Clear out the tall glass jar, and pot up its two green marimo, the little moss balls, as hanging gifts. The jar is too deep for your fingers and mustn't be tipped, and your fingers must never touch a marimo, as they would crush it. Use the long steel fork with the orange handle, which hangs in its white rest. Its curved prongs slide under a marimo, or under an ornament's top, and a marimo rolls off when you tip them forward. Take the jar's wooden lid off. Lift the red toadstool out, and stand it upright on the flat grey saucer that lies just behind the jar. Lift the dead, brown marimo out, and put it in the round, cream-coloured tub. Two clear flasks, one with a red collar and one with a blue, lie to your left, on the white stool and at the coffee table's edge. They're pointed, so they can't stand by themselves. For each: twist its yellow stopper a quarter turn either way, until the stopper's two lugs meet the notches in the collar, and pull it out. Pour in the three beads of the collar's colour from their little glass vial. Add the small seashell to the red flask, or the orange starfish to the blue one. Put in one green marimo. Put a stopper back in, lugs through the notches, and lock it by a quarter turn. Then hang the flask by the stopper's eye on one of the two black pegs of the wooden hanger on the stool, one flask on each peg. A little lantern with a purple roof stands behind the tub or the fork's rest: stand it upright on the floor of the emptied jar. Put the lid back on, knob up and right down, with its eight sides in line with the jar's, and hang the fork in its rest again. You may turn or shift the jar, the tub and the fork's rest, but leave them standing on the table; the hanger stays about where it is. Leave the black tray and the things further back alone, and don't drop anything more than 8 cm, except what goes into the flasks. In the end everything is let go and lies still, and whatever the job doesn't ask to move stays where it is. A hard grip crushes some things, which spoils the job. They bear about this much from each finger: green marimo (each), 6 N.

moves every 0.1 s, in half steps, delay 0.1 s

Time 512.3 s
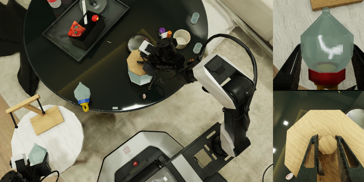C574 R509713349433561543554500584022 L410733254484568572595491530066

R502502497500538500490 L555494527497482470490
R502502497498538499490 L551488531499482472490
R499502494498538499490 L553490533497480470490
R498500496500538500490 L551490536497480470490
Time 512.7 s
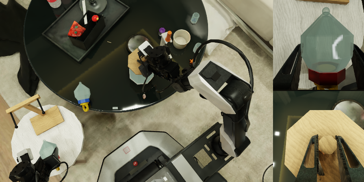C574 R510713350448561560576500566022 L420733258489574567585471545066

R498500496500538500490 L552490537499482472490
R497500498500536500490 L549490537499482472490
R496500499500536500490 L552490537499480472490
R496500499500538500490 L551490539499480472490
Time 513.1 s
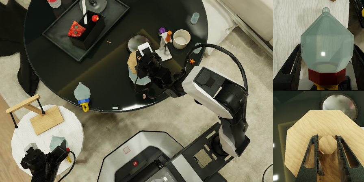C574 R510713349464561571589501545022 L429733263495577564570458557066

R496500499500538500490 L553492540499482472490
R496500499501538498490 L550494540497482470490
R496500499501538498490 L551494541499480469490
R496500499500538500490 L551494541499480469490
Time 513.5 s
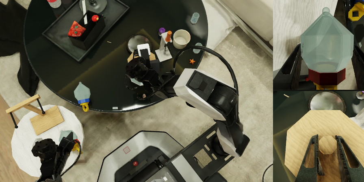C574 R511713349488561578599501515022 L439732271502579561546445570066

R496500502500538500490 L551496541497482470490
R496500502500538500490 L552496544497480470490
R494502501501538498490 L552494544499480469490
R494502501501538498490 L553494545499482469490
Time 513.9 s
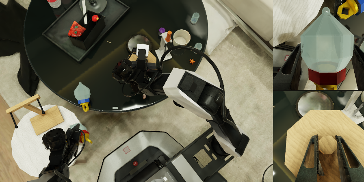C574 R512712349507561579599501490022 L447732277508580560524440576066

R493502502500538497490 L551496546499480469490
R495502504498532499490 L552494547499480469490
R495502504501524498490 L552494547497480470490
R496504505501510498490 L551494549497482470490
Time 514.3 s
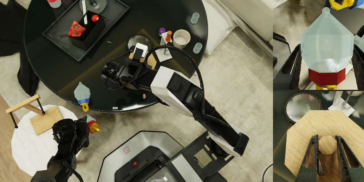C574 R512712349529562573593501463022 L458732287517578560494440580066

R496500505501498498490 L551494551499482469490
R498494503 L551496551499480469490
R499486502500496503490 L551494551499480469490
R499472502 L553494553499480469490
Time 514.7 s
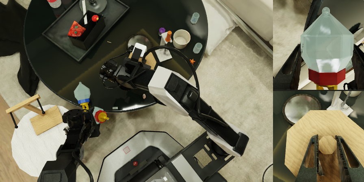C574 R511712349531561573592499462022 L467732296525575561468447578066

R499456502 L552494554499480469490
R499464502 L549494552499482472490
R498480503 L541494546501486476490
R500494503 L534492538500488480490
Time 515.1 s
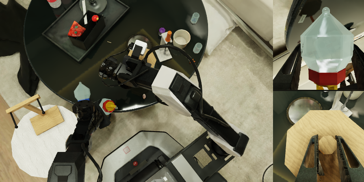C574 R511707349529561574593501463022 L476732305531571564446458573066

L520492523502494491490
L517492520503496492490
L514492521500494490490
L516492522502494491490
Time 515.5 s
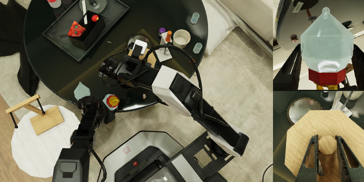C574 R511707349529561574593501463022 L479732309533569565439463570066

L516492519502496491490
L515490516503498492490
L512492517502496494490
L512492517502496494490
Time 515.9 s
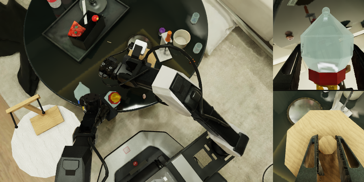C574 R511707349529561574593501463022 L481732312534567566434467568066

L514492515502498494490
L508492509
L504492505
L503492502
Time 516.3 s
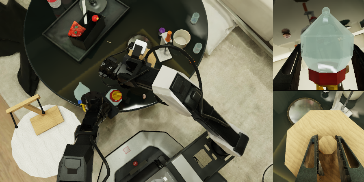C574 R511707349529561574593501463022 L483732314534566566432469566066

L503492502
L503492502
L503492502
L503492502
L503492502
L500492503
L500494503
L499496502
hold
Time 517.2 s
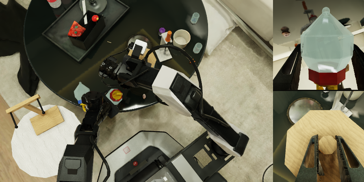C574 R511707349529561574593501463022 L483731315535566567432469566066

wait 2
R519480494500496500490
R538460489500492500490
R558450486500490503490
R565452487500490503490
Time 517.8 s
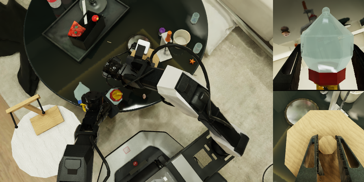C574 R515704348527561575594499467022 L483731315535566567432469566066

R573474483500490503490
R574488481500488503490
R573508480500488503490
R572520481500490503490
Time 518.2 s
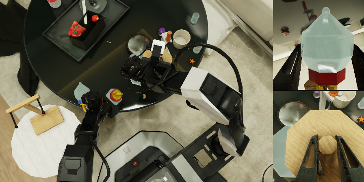C574 R528700345519561577597499476022 L483731315535566567432469566066

R566536482499490502490
R562544484499492502490
R554552485500492500490
R550558487500494500490
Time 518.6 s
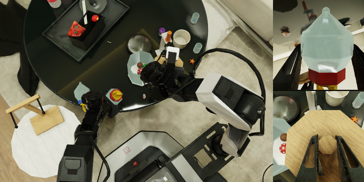C574 R539707342513561578599500483022 L483731315535566567432469566066

R538568489499496502490
R530572493499496502490
R518580493
R512584494
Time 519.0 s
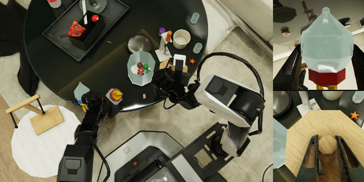C574 R545718341509560580599502487022 L483731315535566567432469566066

R505586496
R504580498
R505558496
R505550496
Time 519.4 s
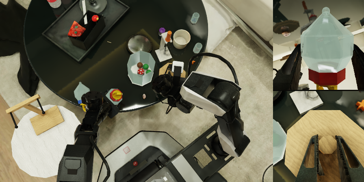C574 R546731341509560579599502487022 L483731315535566567432469566066

R501542498
R501542498
R504538498
R502530497
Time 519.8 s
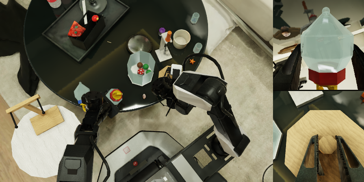C574 R546738341509561579599501487022 L483731315535566567432469566066

R502524497
R501520498
R501520498
R501520498
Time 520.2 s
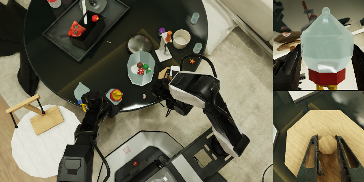C574 R546742341509561579599501487022 L483731315535566567432469566066

R501518498
R501516498
R501510498498500499524
R501506498498500499524
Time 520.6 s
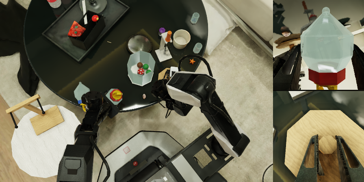C574 R546744341510561579599501487024 L483731315535566567432469566066

R501504498498500499518
R501504498
R501504498
hold
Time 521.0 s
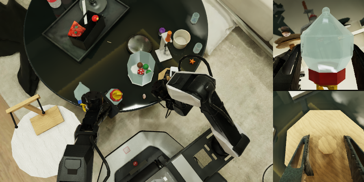C574 R546744341510561579599501487044 L483731315535566567432469566066

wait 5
R496458495500496500486
R494416491498490499486
R479412482500476500491
R468436473502466501500
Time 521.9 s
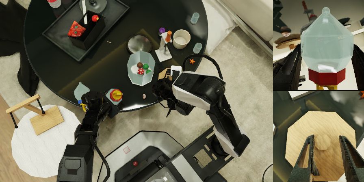C574 R546737339508562578600497492032 L483731315535566567432469566066

R469464461498462496500
R469472461498462493500
R464468465496460495500
R463468467496460495500
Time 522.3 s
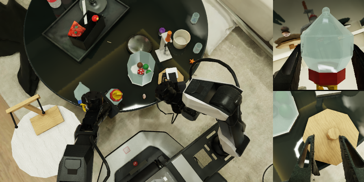C574 R541731333493564577599493515031 L483731315535566567432469566066

R463468469498462496500
R461470468496462495500
R460470470496462495500
R455468473498462496500
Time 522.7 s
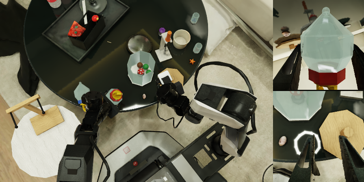C574 R533726326474568569589489544031 L483731315535566567432469566066

R452466477498460496500
R454468475496460495500
R451466478498462496500
R448466479498462496500
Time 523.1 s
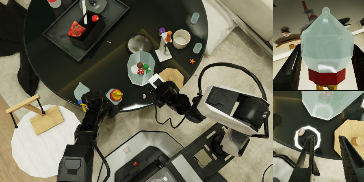C574 R524721321460571557572486568031 L483731315535566567432469566066

R447466480498462496500
R447466480496462495500
R446466482496462495500
R445466483497462498500
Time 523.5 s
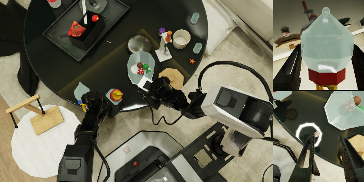C574 R515716316450575543551485585031 L483731315535566567432469566066

R442468484497462498500
R442470484496462495500
R444474488498464493500
R449478491496470495500
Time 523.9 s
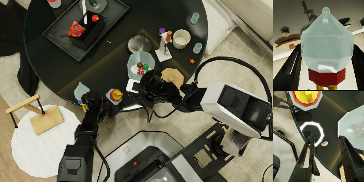C574 R505710313444578527526486596031 L483731315535566567432469566066

R458484493496476495500
R466488495498480496500
R471490495500484497500
R477492498498488499500
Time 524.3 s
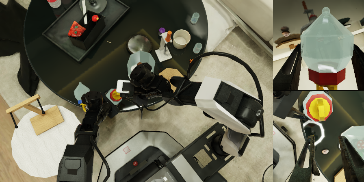C574 R498707311443581516509487599031 L483731315535566567432469566066

R480492497498490499500
R482494497498490499500
R482494497498490499500
R482494497498490499500
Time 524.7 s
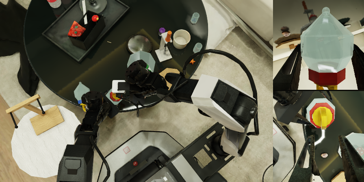C574 R494706311443581511502488599031 L483731315535566567432469566066

R484494498500492500500
R490496500
R497498498
hold
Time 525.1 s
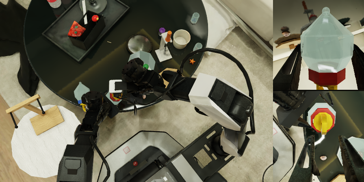C574 R492706311443582509499488599031 L483731315535566567432469566066

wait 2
R486518499
R473538502498500499500
R469552504
R471552505497502498500
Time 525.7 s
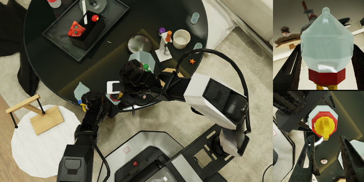C574 R489709311443582508497488599031 L483731315535566567432469566066

R482530504
R488520503
R489514504
R489510504
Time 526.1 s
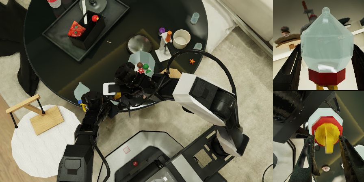C574 R486715311444582507498490599031 L483731315535566567432469566066

R493510502
R496504502500500500469
R499500502500500500469
R499498502500502500483
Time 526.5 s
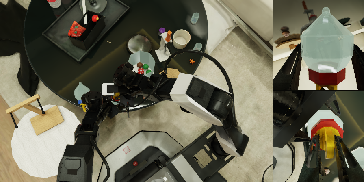C574 R485717311444582507498490599013 L483731315535566567432469566066

R499498502500502500493
R499498502500500500493
R499498502500500500493
R499500502496516502493
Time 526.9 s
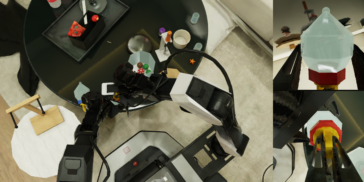C574 R485716312444582508498490599008 L483731315535566567432469566066

R500500503489530504493
R501500498489534504493
R504502498489534502493
R502502497489534502493
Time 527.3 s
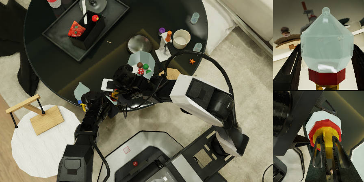C574 R485716312444582513519497598008 L483731315535566567432469566066

R502502497488534503493
R502502497488534503493
R502502497488534503493
R502502497489532502493
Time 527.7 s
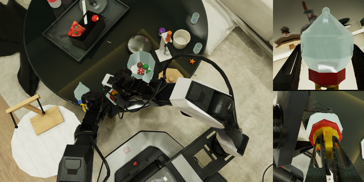C574 R485716312446582520543506590008 L483731315535566567432469566066

R502502497489532502493
R500502497488534503493
R500500497488534503493
R500500497489534502493
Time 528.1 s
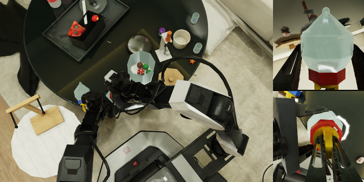C574 R485716313449582525561514578008 L483731315535566567432469566066

R498500499489534502493
R498500499489532504493
R498500499489532504493
R500500497488534503493
